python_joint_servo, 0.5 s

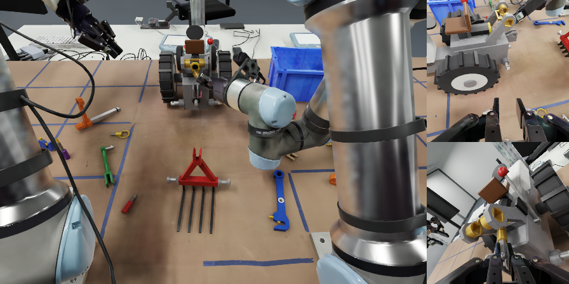R joints 107 -54 132 -243 -76 43, 529 -6 177, 83 50 -25, 20 -68 -70, 12. L joints -74 -117 -79 -99 55 127, 623 255 225, -17 -66 -73, -97 23 3, 26. Camera -127 -1 562, 71 -5 -70, -5 -100 1
right.servo_j([1.866, -0.940, 2.302, -4.242, -1.321, 0.754])
right.gripper.move(0.012)
left.servo_j([-1.286, -2.037, -1.380, -1.734, 0.960, 2.218])
left.gripper.move(0.026)

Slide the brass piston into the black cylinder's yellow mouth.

right.servo_j([2.107, -0.941, 2.191, -4.115, -1.851, 0.796])
right.gripper.move(0.000)
